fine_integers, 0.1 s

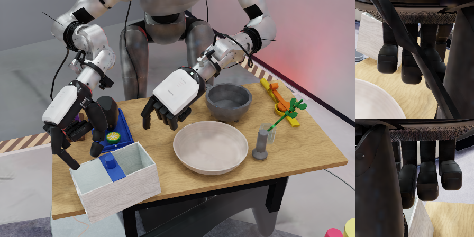R 304 -303 283, 52 29 -80, 48 -88 0, 37, tips 5 89 208, -10 174 199, -14 78 131, -32 79 122, -51 87 115. L 183 -95 253, -59 -17 -79, -30 95 2, 77, tips -47 -65 183, -71 -200 181, -50 -79 119, -66 -78 108, -83 -83 96. Camera 949 -281 874, -76 22 -62, 28 96 0
30424,-30253,28267,-27511,-7066,-9131,3684,519,8878,20836,-993,17370,19926,-1426,7826,13074,-3172,7944,12180,-5148,8713,11527,18268,-9531,25284,3887,-24526,1007,7702,-4717,-6457,18341,-7063,-19983,18097,-4968,-7929,11904,-6556,-7844,10803,-8318,-8319,9567

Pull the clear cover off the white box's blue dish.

29818,-30891,27282,-27907,-7100,-8700,4968,526,8765,20805,-995,17476,19923,-1425,7825,13073,-3172,7943,12179,-5148,8713,11527,18118,-9871,26395,3550,-24499,1360,7203,-4704,-6429,18323,-7063,-19990,18095,-4967,-7929,11903,-6556,-7844,10802,-8318,-8319,9566
